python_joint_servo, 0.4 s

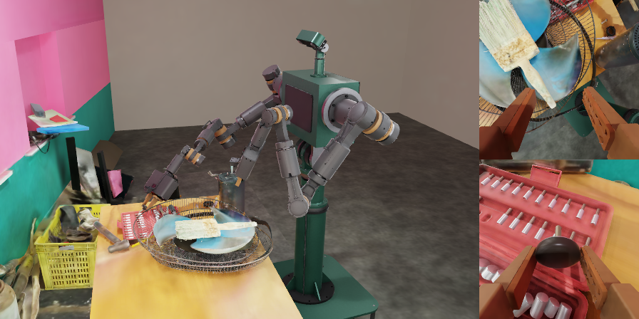R joints 149 -87 10 57 26 -44 -129, 688 -130 56, 67 25 -70, 35 -94 -1, 32. L joints -123 -95 124 -133 -36 133 -32, 409 217 269, 21 -40 -89, -59 -78 21, 36. Camera 942 1678 911, -32 -88 -34, -94 34 0
right.servo_j([2.598, -1.512, 0.168, 0.996, 0.445, -0.773, -2.251])
right.gripper.move(0.032)
left.servo_j([-2.147, -1.664, 2.157, -2.329, -0.636, 2.314, -0.564])
left.gripper.move(0.036)

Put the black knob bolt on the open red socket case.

right.servo_j([2.569, -1.528, 0.194, 0.961, 0.422, -0.757, -2.269])
right.gripper.move(0.043)
